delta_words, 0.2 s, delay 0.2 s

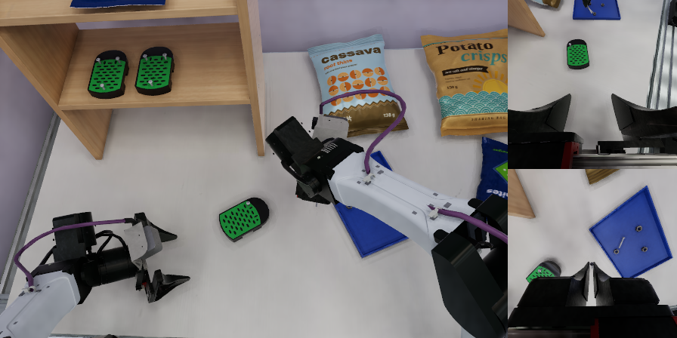R 66 779 352, 13 87 48, 97 -1 -24, 6. L -210 794 227, 86 38 33, 36 -2 -93, 83. Camera 852, -7 88 46, 100 8 0

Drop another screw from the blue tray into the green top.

R left 48 up 38 near 6 tipaway 18 ccw 19 tipright 1 close 6 L right 0 tipaway 0 open 1
